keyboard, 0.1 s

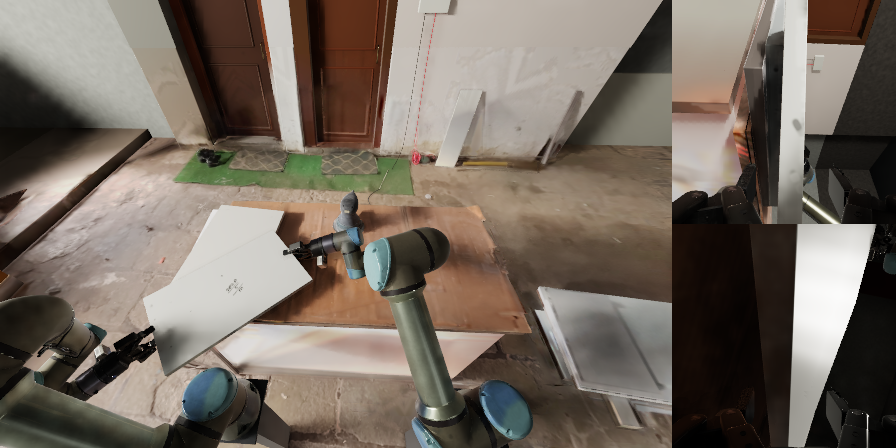R -208 904 673, -92 38 0, -37 -89 -27, 62. L -628 917 355, 68 -3 73, -3 -100 -2, 61. Camera 955, -1 73 69, 100 1 0

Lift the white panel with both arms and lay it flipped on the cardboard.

R> a1 L> d1
